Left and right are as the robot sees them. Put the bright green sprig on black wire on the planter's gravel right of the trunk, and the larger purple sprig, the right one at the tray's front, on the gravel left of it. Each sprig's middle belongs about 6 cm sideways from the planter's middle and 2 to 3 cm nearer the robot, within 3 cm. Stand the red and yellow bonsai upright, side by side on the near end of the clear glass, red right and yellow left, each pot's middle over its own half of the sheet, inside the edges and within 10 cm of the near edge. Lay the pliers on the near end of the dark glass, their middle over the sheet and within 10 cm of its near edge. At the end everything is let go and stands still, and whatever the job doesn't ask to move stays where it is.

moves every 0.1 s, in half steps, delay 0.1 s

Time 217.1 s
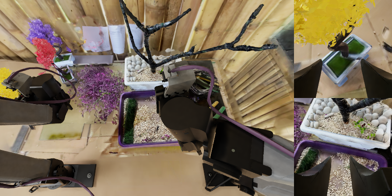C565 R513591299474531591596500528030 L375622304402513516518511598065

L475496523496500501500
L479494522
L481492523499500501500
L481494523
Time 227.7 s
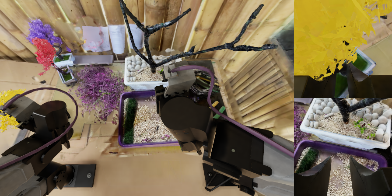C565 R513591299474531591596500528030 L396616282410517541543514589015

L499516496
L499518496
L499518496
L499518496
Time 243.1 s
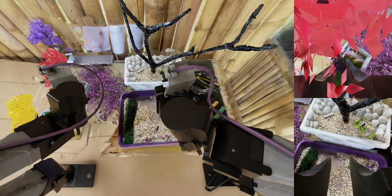C565 R513591299474531591596500528030 L430607308451528583587517546015

L503514465503502494490
L501512469
L497506473504498496490
L492504474506496497490
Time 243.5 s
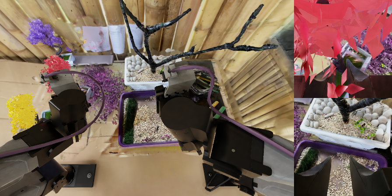C565 R513591299474531591596500528030 L431610304454530584589516543015

L491502476506494497490
L491500476506494497490
L489500477507494499490
L489498477507492499490
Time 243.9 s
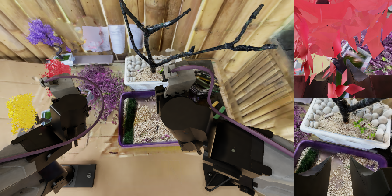C565 R513591299474531591596500528030 L432611302455530584590516542015

L488498481506492500490
L488496487506492500490
L488494490507492499490
L489494488506494500490
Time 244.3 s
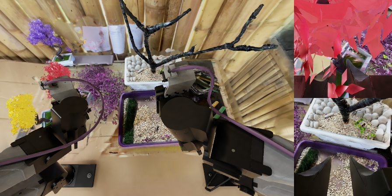C565 R513591299474531591596500528030 L432612300455530584589515542015

L489494488506494500490
L489494488506494500490
L488496490506494500490
L488496490506494500490
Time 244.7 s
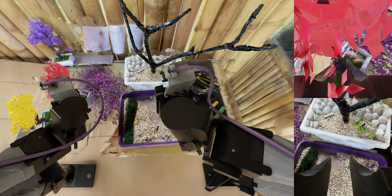C565 R513591299474531591596500528030 L432611300455530584589515542015

L489496491504494502490
L489494491506494500490
L489494491506494500490
L489494491506494500490
L489494491506494500490
L489494491506494500490
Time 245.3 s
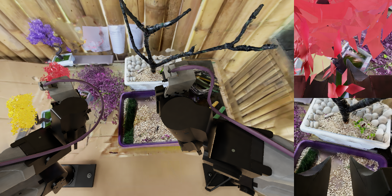C565 R513591299474531591596500528030 L431612300455530584589515543015

L493494493506496500490
L496496496
hold
hold
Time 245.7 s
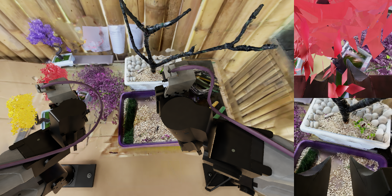C565 R513591299474531591596500528030 L430611299453528584588515544015

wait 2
L499502496
L497506491
L496508490
L496510490
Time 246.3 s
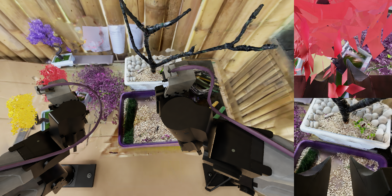C565 R513591299474531591596500528030 L430611298453527584588514545015

L495512489
L496510490
L496510490
L495510489
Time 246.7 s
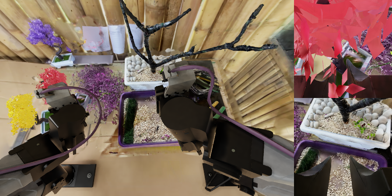C565 R513591299474531591596500528030 L430613297453527584588514545015

L493512487
L493512487
L493514487
L495514489
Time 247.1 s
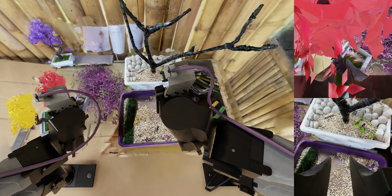C565 R513591299474531591596500528030 L429614295454527584589513545015

L493514487
L493512487
L492512488
L492512488
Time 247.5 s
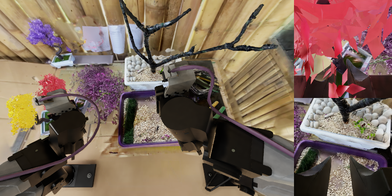C565 R513591299474531591596500528030 L428616293454527584589513545015

L492512486
L492512486
L491510487
L491510487
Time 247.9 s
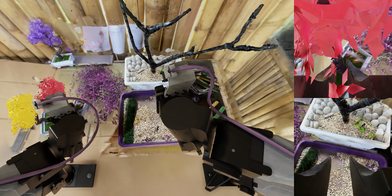C565 R513591299474531591596500528030 L427617291454527584589513544015

L492510488
L491512487
L491512487
L491510487
